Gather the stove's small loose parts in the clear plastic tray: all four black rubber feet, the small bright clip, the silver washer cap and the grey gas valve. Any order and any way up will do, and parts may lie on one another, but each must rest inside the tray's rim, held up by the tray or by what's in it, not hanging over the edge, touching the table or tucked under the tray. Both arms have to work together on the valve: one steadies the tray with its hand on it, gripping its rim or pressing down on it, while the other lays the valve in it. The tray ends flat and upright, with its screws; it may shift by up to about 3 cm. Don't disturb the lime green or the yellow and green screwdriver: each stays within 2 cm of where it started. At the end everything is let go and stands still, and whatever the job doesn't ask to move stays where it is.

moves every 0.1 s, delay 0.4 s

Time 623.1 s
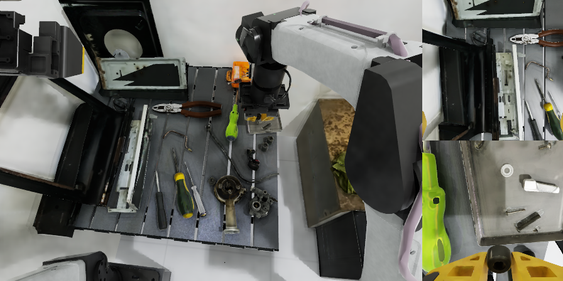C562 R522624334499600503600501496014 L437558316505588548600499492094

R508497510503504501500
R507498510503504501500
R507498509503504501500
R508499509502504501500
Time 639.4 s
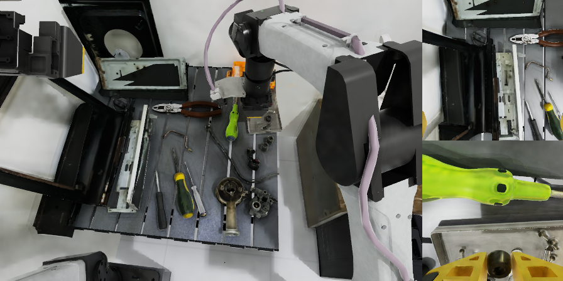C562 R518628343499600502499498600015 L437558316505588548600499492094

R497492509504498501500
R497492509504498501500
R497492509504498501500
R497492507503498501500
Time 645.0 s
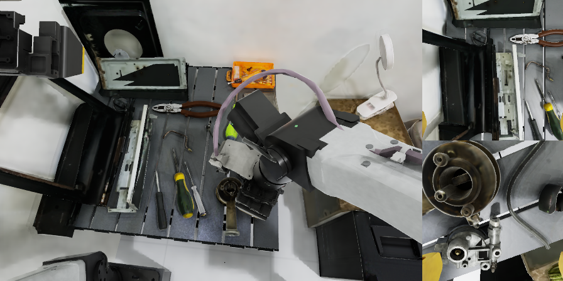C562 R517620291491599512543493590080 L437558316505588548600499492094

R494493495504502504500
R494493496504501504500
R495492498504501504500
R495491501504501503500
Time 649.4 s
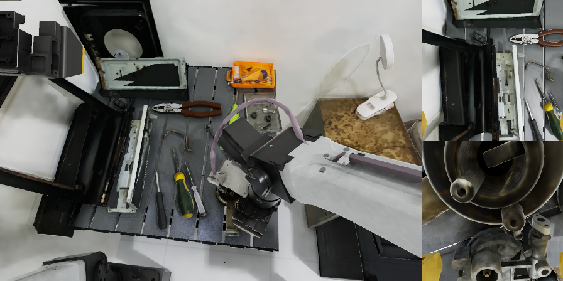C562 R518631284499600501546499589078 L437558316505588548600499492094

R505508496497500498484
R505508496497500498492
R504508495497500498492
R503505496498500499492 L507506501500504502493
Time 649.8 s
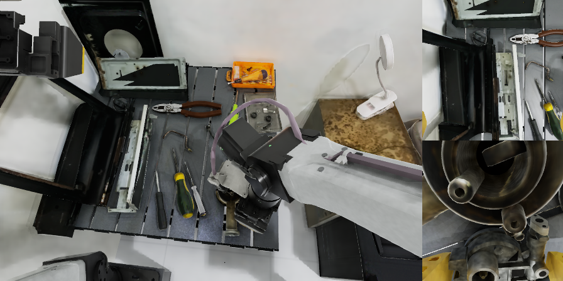C562 R518631284499600501546499589063 L437558316505588548600499492094

R503503497499500500490 L515513502501509505493
R504496497 L524523501500515508485
R504489497 L528527498501518511488
R503489498 L518517497501513509494
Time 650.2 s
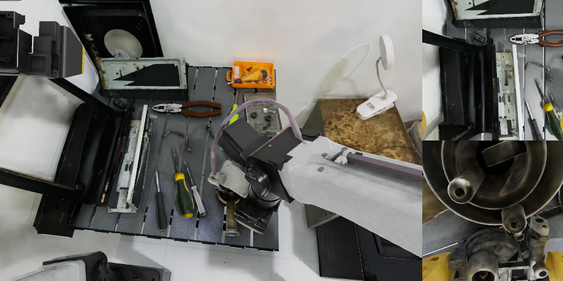C562 R518631284499600501546499589063 L437558316505588548600499491093

R500476504502502501490 L517518497501513510489
R498462508504504503490 L520520500502515512492
R497466510505504504490 L516518498501512510494
R497472524506510504490 L515518497501512510487
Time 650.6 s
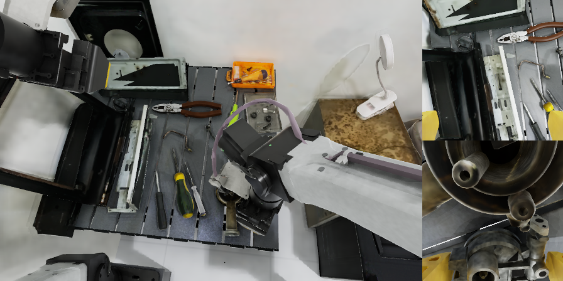C562 R519631282501600499546500589063 L445564318508588548597504478076

R502478532504515503490 L516518499502512510492
R503482533503516502490 L516517498502512509494
R503489536502517501490 L516519499502513510487
R504494538501518501490 L517519500502514511492
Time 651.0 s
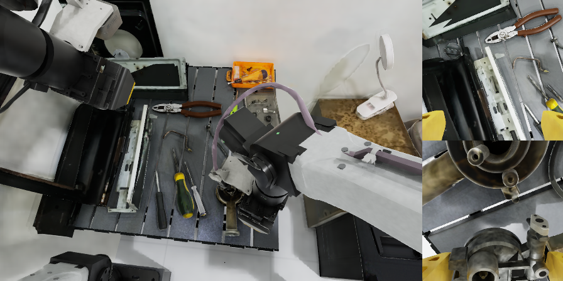C562 R519623283501600499548500588063 L453571318508588547592512462063

R504496538501518501490 L517518499502513510494
R505495539501519501490 L517520499502513511486
R505495540501519501490 L518522500502514511492
R505496539502518501490 L516522500501513511495
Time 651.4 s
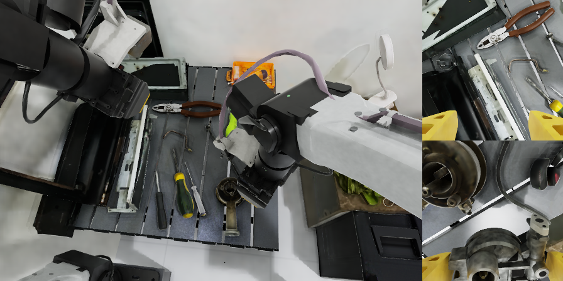C562 R520617294499600502561499579063 L460577319508588548584520450047

R505497539502519501490 L517524501500514511486
R505498540501519501490 L519527502500514512492
R505499539501519501490 L518527501499514512494
R506500540502519501490 L517527501500514512486
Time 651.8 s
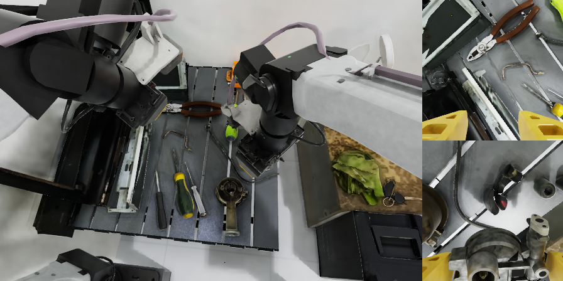C562 R521616307498600503575499566063 L468583319509587549574528438035

R506500541502520501490 L518527502501514512492
R506500539502519501490 L517526501500513512495
R507501540501520502490 L517527501500514513491
R507501541501520502490 L518527502501515513494
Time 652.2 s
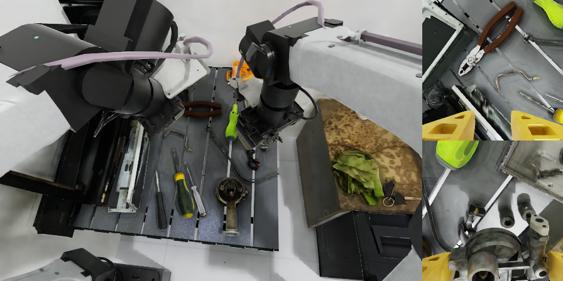C562 R523616319498600505586499551063 L475589319509587549561534428020

R506501540502519502490 L517526501501514512496
R506503540502519502490 L517527501500514513500
R506503541501520502490 L519528502501515513500
R505504537501519502490 L516526502501514512500
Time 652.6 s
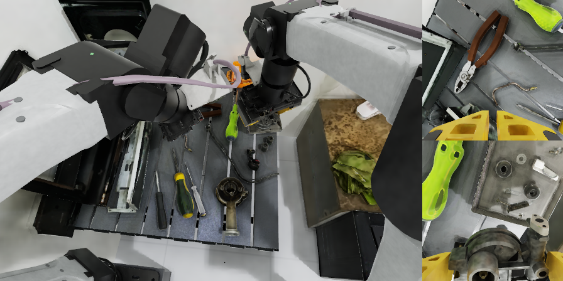C562 R524617332498600506594500535063 L482595321509586550546541421003

R506506533501515502490 L518529502501516513500
R505507527501512501490 L520530503501516514500
R503505520502508501490 L516526501500514512500
R503504511501505501490 L513523501500512512500
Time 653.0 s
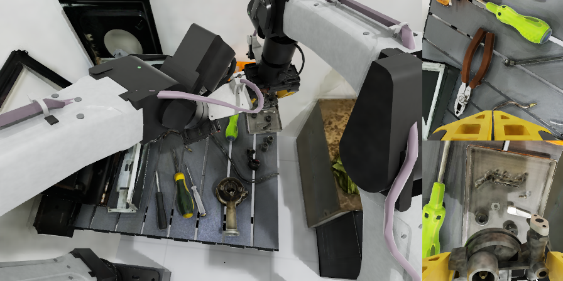C562 R525617344498600507598500519063 L489601322509586550532545417000

R503501505500503501490 L513517504502511510500
R503500504 L515517504502511509500
R503501504 L514514505502510508500
R502502503 L510508505502508506500
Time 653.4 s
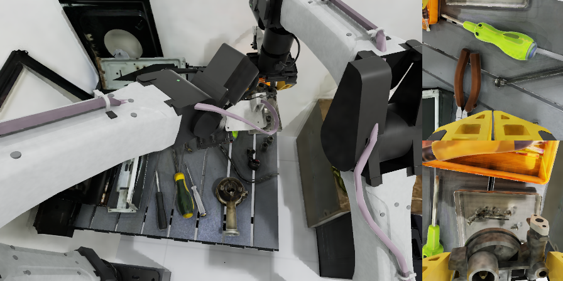C562 R526620353498600509600501507063 L496610323508587549512548413000

R502502502 L510505505503506505500
R502501502 L510502506503506504500
R501500501 L511503506503505504500
L511503507503505503500
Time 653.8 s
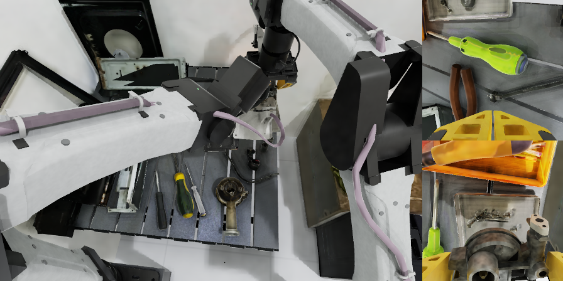C562 R527619354498600509600502506063 L500616323507587548499548412000

L512502507503505503500
L511501507503505503500
L509500506503503502500
L507498505502502502500
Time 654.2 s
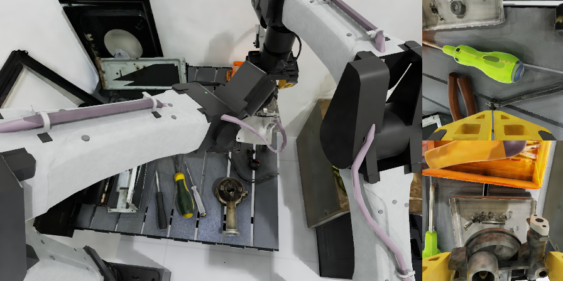C562 R527620354498600509600502504063 L502618323506587548493549413000

L505497505
L505497505
L504499504
L503499503
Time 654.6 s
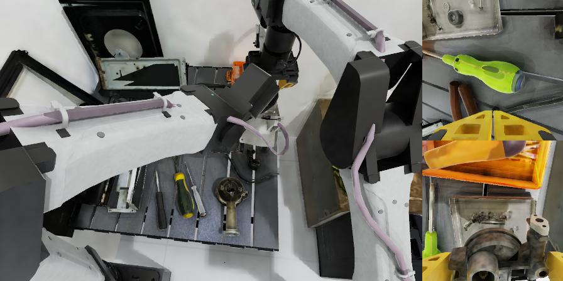C562 R527620354498600509600502504063 L503619324507587549489549414000

L502499502
hold
hold
hold
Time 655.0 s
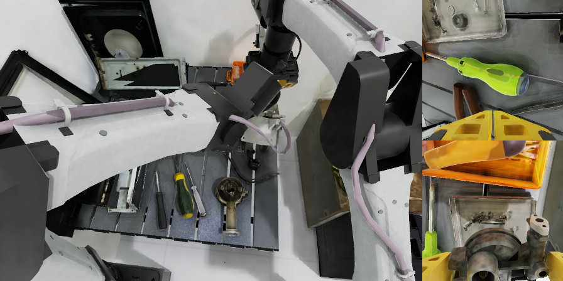C562 R527620354498600509600502504063 L504619325507587549489550414000

hold
hold
hold
L507502505
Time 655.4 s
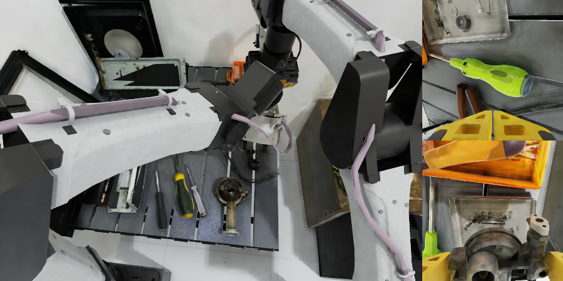C562 R527620354498600509600502504063 L505618325506586550488550415000

L513504509501500499500
L523506516
L529507521
L525504519
L523509517501499498500
L522513516501499498500
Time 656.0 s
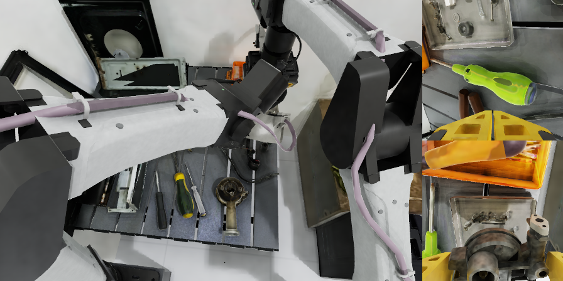C562 R527620354498600509600502504063 L508620327506586550487550415000

L521515515501499498500
L517518511501498497500
L512516508501498497500
L509514506501498497500
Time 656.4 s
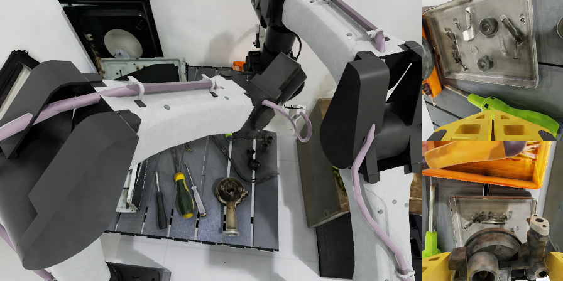C562 R527620354498600509600502504063 L516622333507586551486551415000

L504513503500498499500
L502511501
L501508501
L500508501499498499500
